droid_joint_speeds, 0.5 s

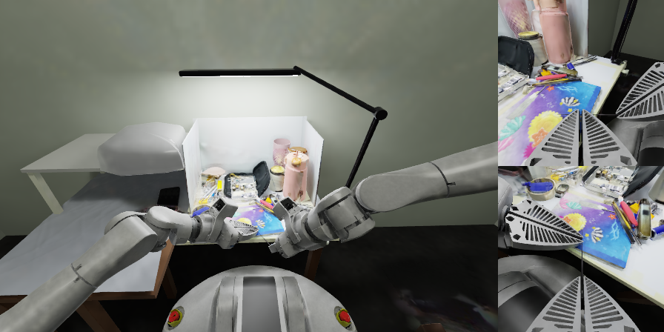R joints 28 -56 -128 -135 111 -18 -44, 296 -48 16, 42 30 -85, 57 -82 -1, 2. L joints 68 43 20 -124 -27 46 -24, 357 11 25, 48 -67 -57, -82 -58 0, 3. Base. Camera -127 24 567, 86 1 -51, 0 -100 -1

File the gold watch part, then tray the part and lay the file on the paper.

[0.04, -0.05, -0.01, -0.04, 0.04, -0.05, -0.01, 1.00, 0.00, 0.00, 0.00, 0.00, 0.00, 0.00, 0.00, 1.00, 0.000, 0.000, 0.000]
